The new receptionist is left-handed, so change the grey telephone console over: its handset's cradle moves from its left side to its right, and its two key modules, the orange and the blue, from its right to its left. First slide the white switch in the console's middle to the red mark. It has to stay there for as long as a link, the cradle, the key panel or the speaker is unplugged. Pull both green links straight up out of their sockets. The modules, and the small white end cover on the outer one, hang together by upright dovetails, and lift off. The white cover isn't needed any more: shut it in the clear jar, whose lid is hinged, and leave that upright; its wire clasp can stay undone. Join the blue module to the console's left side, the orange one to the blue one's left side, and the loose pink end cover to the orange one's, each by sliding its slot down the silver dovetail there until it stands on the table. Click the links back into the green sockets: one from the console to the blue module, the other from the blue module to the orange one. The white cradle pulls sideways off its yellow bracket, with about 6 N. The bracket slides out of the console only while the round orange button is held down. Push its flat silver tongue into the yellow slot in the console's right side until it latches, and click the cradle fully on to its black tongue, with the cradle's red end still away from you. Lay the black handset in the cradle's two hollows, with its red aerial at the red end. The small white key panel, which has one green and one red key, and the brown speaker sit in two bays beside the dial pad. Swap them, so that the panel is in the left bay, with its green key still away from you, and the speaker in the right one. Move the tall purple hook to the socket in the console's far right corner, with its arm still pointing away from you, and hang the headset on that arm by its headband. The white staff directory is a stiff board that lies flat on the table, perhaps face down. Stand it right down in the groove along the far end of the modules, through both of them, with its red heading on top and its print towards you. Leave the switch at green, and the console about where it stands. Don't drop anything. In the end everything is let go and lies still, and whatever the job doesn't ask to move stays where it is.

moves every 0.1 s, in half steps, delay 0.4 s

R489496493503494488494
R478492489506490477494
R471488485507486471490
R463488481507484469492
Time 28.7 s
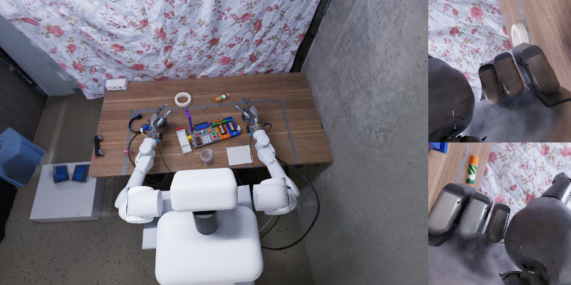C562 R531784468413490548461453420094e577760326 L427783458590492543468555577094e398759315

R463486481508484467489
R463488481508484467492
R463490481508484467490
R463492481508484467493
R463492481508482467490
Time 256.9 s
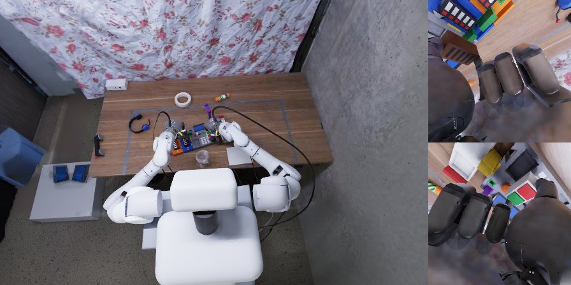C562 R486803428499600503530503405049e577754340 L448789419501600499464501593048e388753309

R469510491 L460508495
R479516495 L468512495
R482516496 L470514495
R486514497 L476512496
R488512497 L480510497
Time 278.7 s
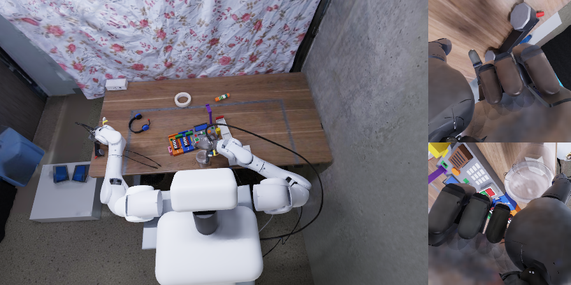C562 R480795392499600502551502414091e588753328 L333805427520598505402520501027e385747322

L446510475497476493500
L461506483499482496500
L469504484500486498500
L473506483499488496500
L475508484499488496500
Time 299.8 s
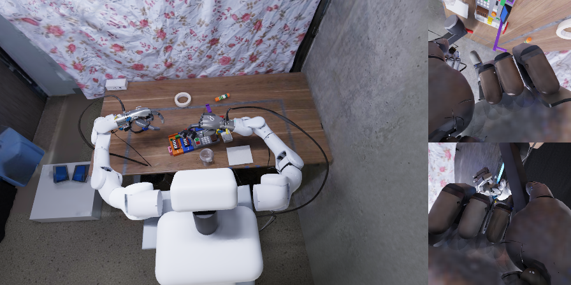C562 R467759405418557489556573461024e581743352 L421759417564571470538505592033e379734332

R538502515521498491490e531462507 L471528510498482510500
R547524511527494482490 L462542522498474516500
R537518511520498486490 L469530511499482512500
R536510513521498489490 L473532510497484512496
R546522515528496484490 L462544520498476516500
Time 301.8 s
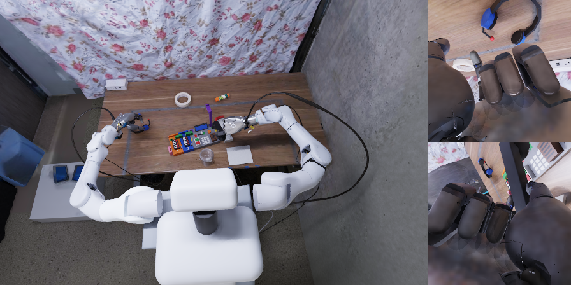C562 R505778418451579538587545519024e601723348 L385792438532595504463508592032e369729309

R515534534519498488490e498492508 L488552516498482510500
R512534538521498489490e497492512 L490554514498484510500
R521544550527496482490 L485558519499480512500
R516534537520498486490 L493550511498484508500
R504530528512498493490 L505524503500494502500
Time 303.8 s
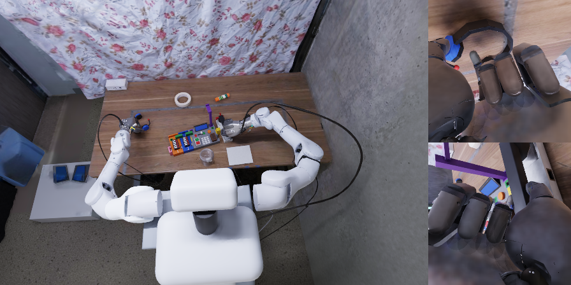C562 R513804439467567566592510537024e596725353 L375813446511599509436500577032e376740313

R505500505
R503500503
hold
hold
hold
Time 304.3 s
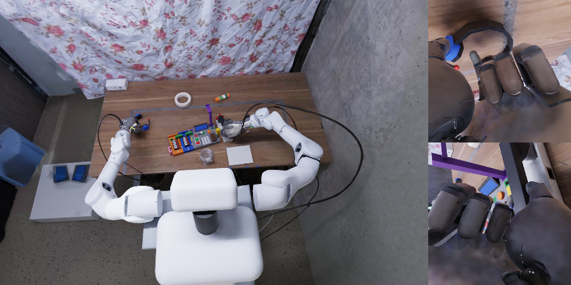C562 R512805439466567566592510537024e596725354 L375813446511599509436500577032e376740313

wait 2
R500502498501500502490
R499502496501502504490
R500504492501502506490
R499502494503502507490
R499502494503502507490
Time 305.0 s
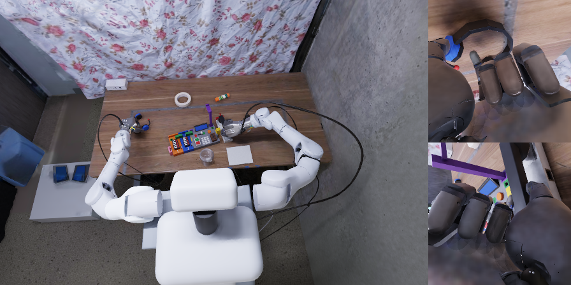C562 R513805439467567567593510537024e596725354 L375813446511599509436500577032e376740313

R499502494503502507490
R499502494503504507490
R499502494501504506490e508496494
R499504494e504494499
R501508496
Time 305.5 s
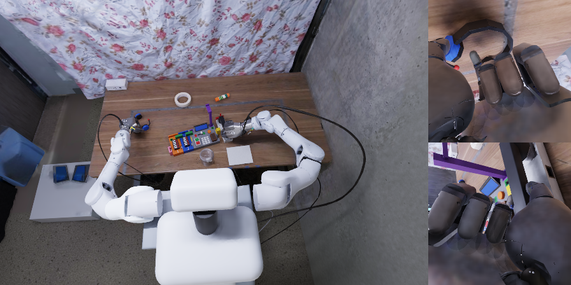C562 R513806438465564568593513536024e597726351 L375813446511599509436500577032e376740313

R500508500
R501508502
R500508502
R498510500
R497514497
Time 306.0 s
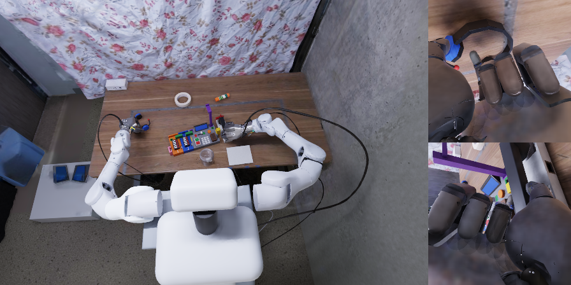C562 R512807436464563569593516534024e598726350 L375813446511599509436500577032e376740313

R499516496
R499516498
R499518498
R499512498
R499508496
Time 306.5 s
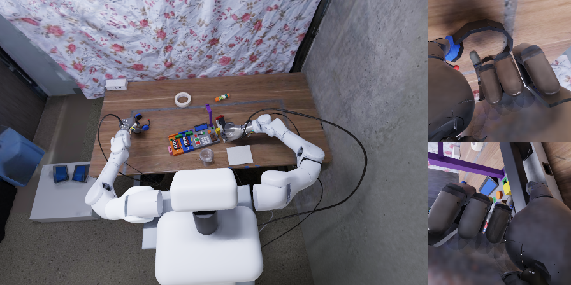C562 R513808437464562569593516534024e597727350 L375813446511599509436500577032e376740313

R499506496
R499506496e501494502
R499506496
R499508496
R499506496
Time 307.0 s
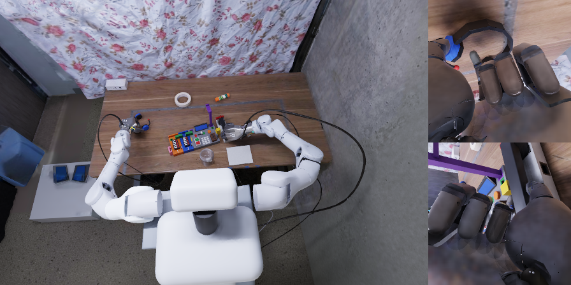C562 R512810437464562569593516534024e597727351 L375813446511599509436500577032e376740313

R500500500
hold
hold
hold
hold
R500500500500500500516
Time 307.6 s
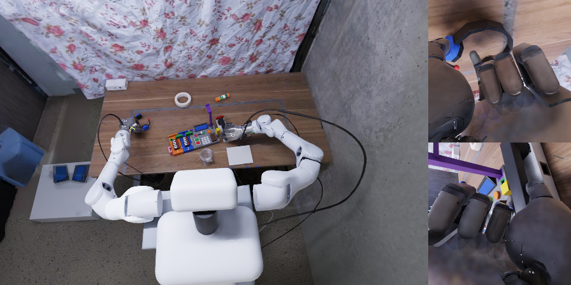C562 R512810437464562569593516534024e597727351 L375813446511599509436500577032e376740313

R500500500502500500516
R500500500502500500513
hold
hold
hold
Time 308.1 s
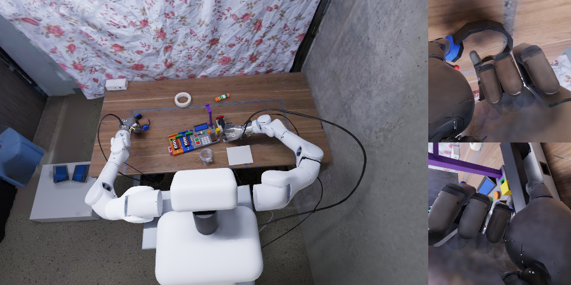C562 R512810437464562569593516534029e597727351 L375813446511599509436500577032e376740313

L500512498
L500520498
L503524497
L502518499
L502516499
L500514498
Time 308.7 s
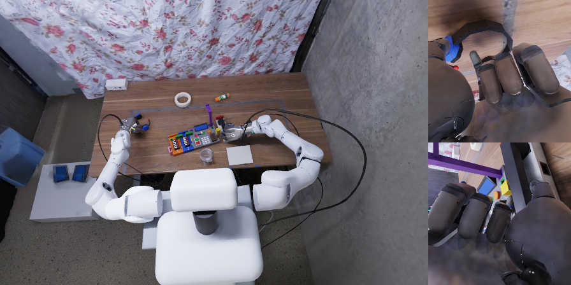C562 R512810437464562570593516534035e597727351 L375814446511599510436499577032e376740313

L500516498
L500510500
L502508500
L502506500
L502504500
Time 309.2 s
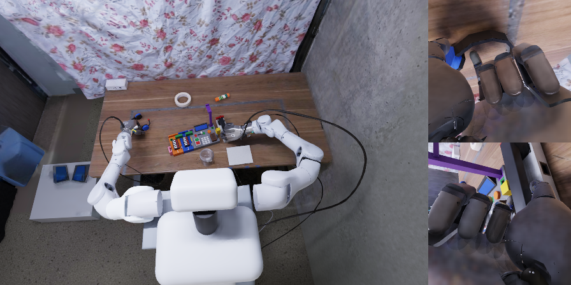C562 R512810437464562570593516534035e597727351 L375819445511599509436500577032e378742314

hold
L500500500500500500469
L500500500500500500469
hold
hold
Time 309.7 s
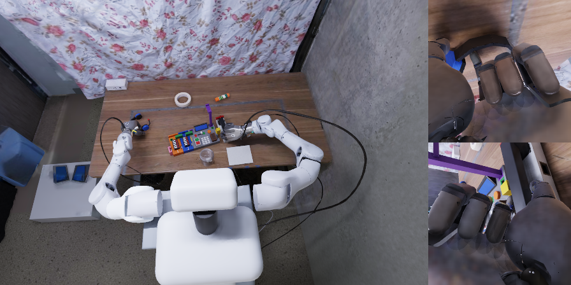C562 R512810437464562570593516534035e597727351 L375820445511599509436500577032e378742314

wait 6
R503470497 L502482499
R503442495 L504462499500502500500
R507446497491512502500 L519462507505510512500
R507464497481524504500 L531470516509516521500
R511482488477528503500 L552482516511522525500
R511484486476528505500 L556482515512524527500
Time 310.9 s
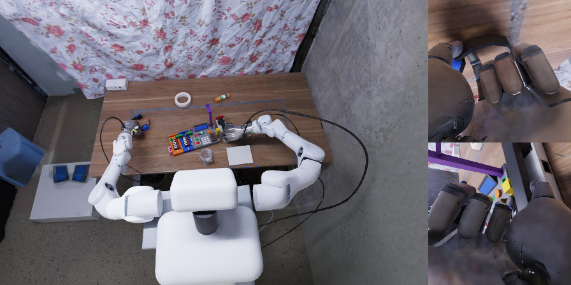C562 R513807436464562569593516534035e598725350 L376819445511599508436500577003e378742314

R514488483476528505500 L557478518514524528500
R515492481477528503500 L557480518512524527500
R515494481477528503500 L557482518512524527500
R514496483476528505500 L557480518512524527500
R514498483476528505500 L557480518512524527500
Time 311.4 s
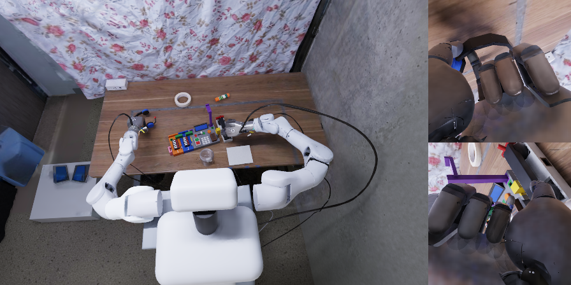C562 R515800434476573564597524508035e603720347 L385813448492598516452482586003e377741314

R514500483477528503500 L559480518514524528500
R515502481477528503505 L559480518514524528500
R515500481476528505505 L562482517512524526500
R514500483476528505500 L559480518512524526500
R514500485477528503500 L559480518512526527500
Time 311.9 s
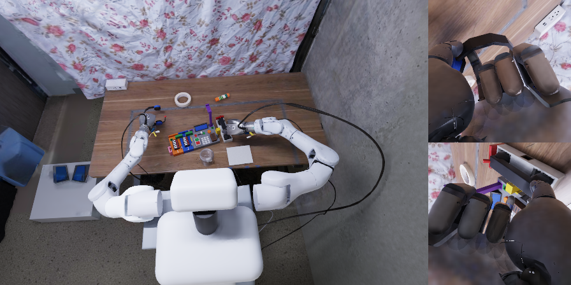C562 R518799430489585551593527476035e607718343 L398809452471591530478463590003e378741316

R512500484477528503500 L559480518512526527500
R512500484476528505500 L559480518512524527500
R514500485476530505500 L557482518512524527500
R516500485477530503500 L557482518510524527500
R512502484477528503500e504508482 L556482517512524526500
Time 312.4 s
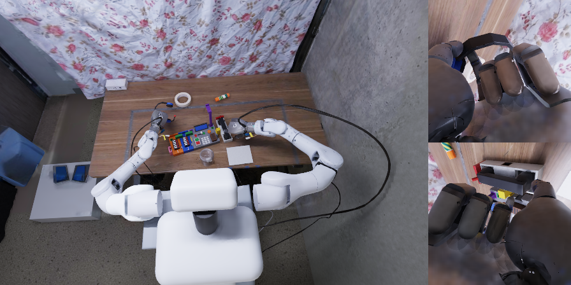C562 R522799426496595532582521447038e609716340 L412805456457577547509452587003e379742320

R511502486476528505500e504510484 L555480519512524526500
R508502485476530507500 L556482517512524527500
R510504486476530505500 L557480520512524527500
R511508486478528505505 L557480520512524527500
R511510488478528505505 L555480519512524527500
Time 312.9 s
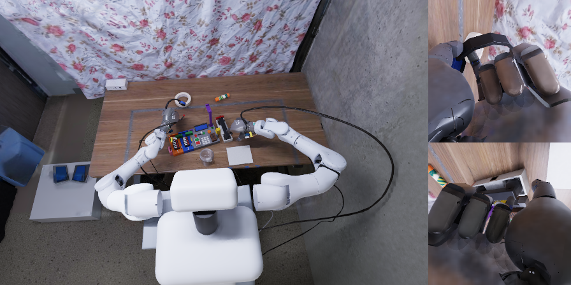C562 R525799422499599510563509423038e611715336 L426801460452559564540450576003e382742325

R514518483477530503500 L556478517512524527500
R515524481476530505500 L556478517512524527500
R513534478474528504500e496524489 L557478520512524527500
R514542483474528504500e494530490 L555480519512524527500
R510538486478528505500 L555478519512524527500
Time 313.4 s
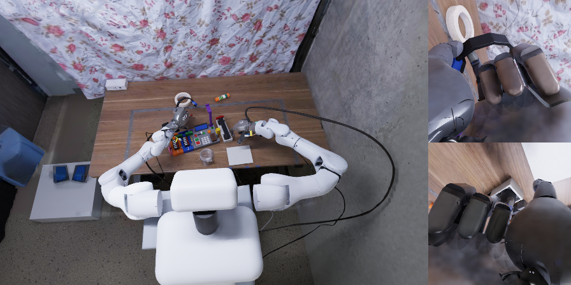C562 R528801419494599490540493409042e612716334 L440797464454539580568457560003e384741331

R511536486481526504500 L553480519512522527500
R504520493489514504500 L534484512507514516500
R500508498 L531488509505512512500
L530488511507514516500
L533488510507514516500
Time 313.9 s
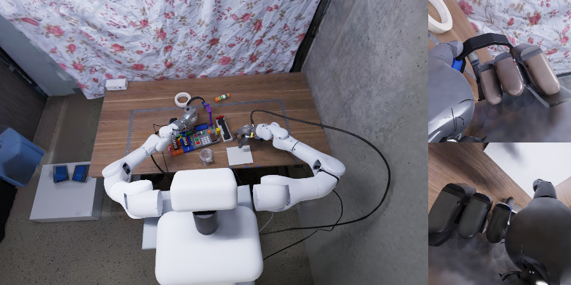C562 R532809414485595471516474405042e611720333 L454793468465519592588473540003e387738339

Re496514493 L522486509506510510500
Re496516493 L519490507504508507500
L517492506504508509500
L518492504502508509500
L515492506503506507500
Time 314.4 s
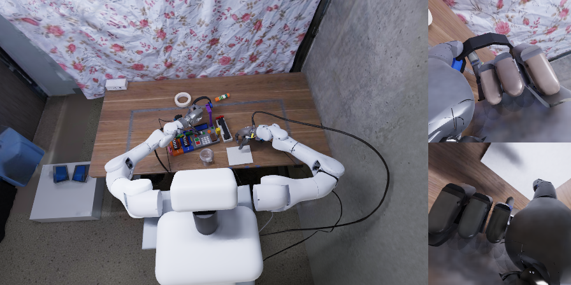C562 R532811413483594469513471405042e611721332 L461791470473510596594483528003e390737344

L515490506504506507500
L516492504504508507500
L512494503503506505500
Re497512495 L505496503
Re497512495 L502496500
